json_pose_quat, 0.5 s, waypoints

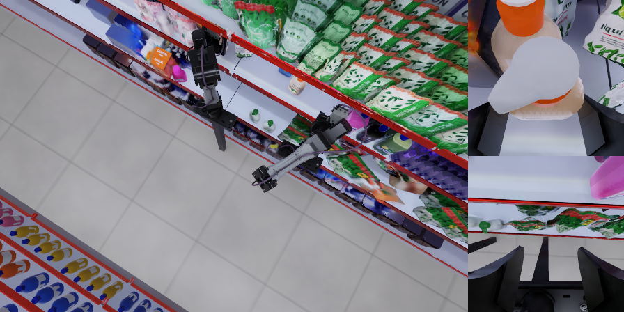R 129 -253 441, 70 -2 -71, -2 -100 1, 64. L 331 377 387, 94 -3 -33, -3 -100 1, 77. Camera -335 -48 1588, 15 8 -99, 46 -89 0
{"right": {"position": [0.129, -0.253, 0.441], "rotation": [0.008, 0.926, -0.007, 0.378], "gripper": 0.064}, "left": {"position": [0.331, 0.377, 0.387], "rotation": [0.014, 0.817, -0.009, 0.577], "gripper": 0.077}}

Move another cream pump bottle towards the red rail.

{"right": {"position": [0.129, -0.253, 0.442], "gripper": 0.065}, "left": {"position": [0.287, 0.351, 0.407], "rotation": [0.007, 0.832, 0.031, 0.553], "gripper": 0.063}}
